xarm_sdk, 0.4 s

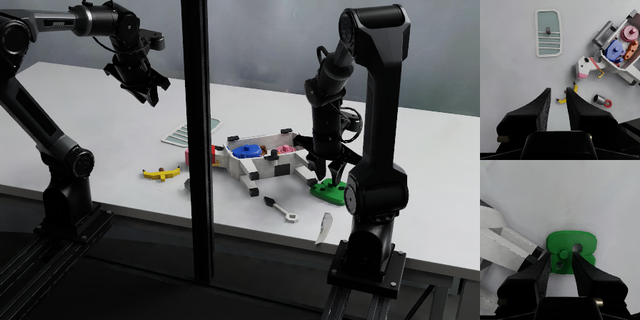R 248 -185 39, 17 -8 -98, -41 -91 0, 31. L 237 223 183, 45 -13 -88, -29 -96 0, 22. Camera -943 -322 740, 84 24 -49, 27 -96 0
right.set_servo_cartesian([248.2, -184.9, 38.8, 179.8, -11.1, -23.9])
right.set_gripper_position(264)
left.set_servo_cartesian([237.5, 223.2, 183.0, -179.8, -27.8, -16.7])
left.set_gripper_position(185)

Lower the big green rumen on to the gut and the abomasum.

right.set_servo_cartesian([247.2, -189.2, 30.0, 179.2, -10.9, -24.2])
right.set_gripper_position(265)
left.set_servo_cartesian([237.4, 223.2, 182.9, -179.8, -27.8, -16.7])
left.set_gripper_position(189)
